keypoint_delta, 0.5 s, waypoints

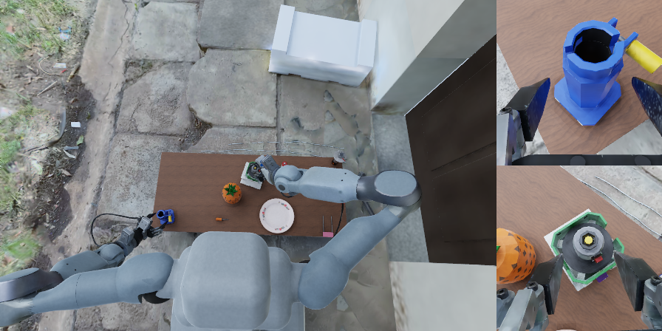R 43 1184 367, -32 87 38, 76 -1 65, 47. L -421 1299 164, 38 71 59, 85 -1 -53, 72. Camera 1529, 0 95 31, 100 0 0

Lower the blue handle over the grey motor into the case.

R500500500496500497503500503 L507513512496499503503499498
